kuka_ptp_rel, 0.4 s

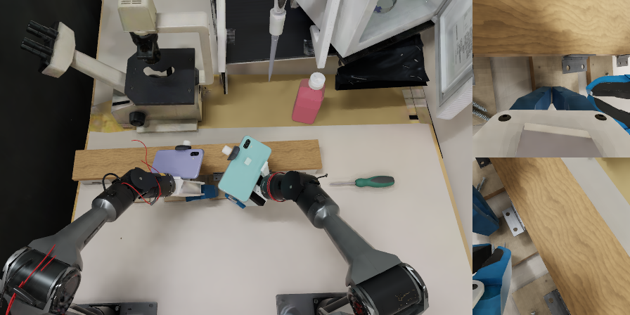R joints 21 89 -52 40 35 70, 311 -53 49, 30 49 -82, 86 -51 1, 4. L joints -22 100 -55 -55 31 156, 320 4 26, 24 -59 -77, -8 -80 59, 1. Camera 31 -43 973, 38 -2 -92, -4 -100 1

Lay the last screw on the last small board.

R: PTP_REL {A1 0.81, A2 1.91, A3 0.51, A4 4.04, A5 -2.22, A6 -3.29}
R: GRIP(1.9)
L: PTP_REL {A1 -0.14, A2 -0.04, A3 0.06, A4 -0.01, A5 -0.10, A6 -0.10}
L: GRIP(3.0)
